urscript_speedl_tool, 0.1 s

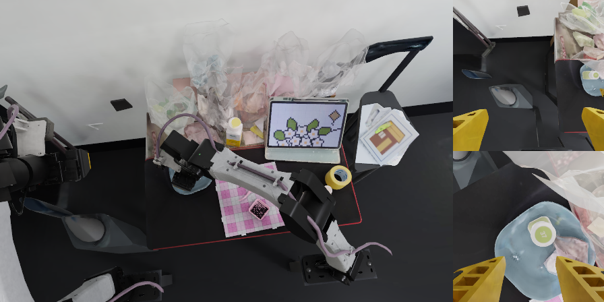R -141 798 264, -37 92 13, 32 0 95, 50. L -383 568 212, -7 88 47, 99 1 12, 94. Camera 882, -1 92 39, 100 1 0

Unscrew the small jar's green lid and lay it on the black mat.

speedl(in_tool([0.022, 0.007, 0.021, 0.00, 0.00, 0.00]), a=5) # right
rq_move(118) # right
speedl(in_tool([0.000, 0.000, 0.000, 0.00, 0.00, 0.00]), a=5) # left
rq_move(0) # left
